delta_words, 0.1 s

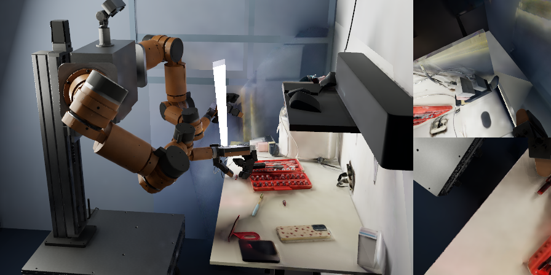R 134 844 1847, 7 100 -2, -99 7 15, 30, tips -95 -79 144, -91 -107 145, -67 -123 143, -38 -91 41, -19 -109 34. L 158 724 2338, 93 36 -12, 1 30 96, 151, tips -94 46 167, -183 207 116, -159 231 111, -37 91 43, -19 109 34. Camera 857, 0 34 94, 100 0 0

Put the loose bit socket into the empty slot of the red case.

R left 2 down 2 tipaway 0 close 7t500499499i505506498m504507498r500500500l500500500 Lt500500500i500500500r500500499l500500500
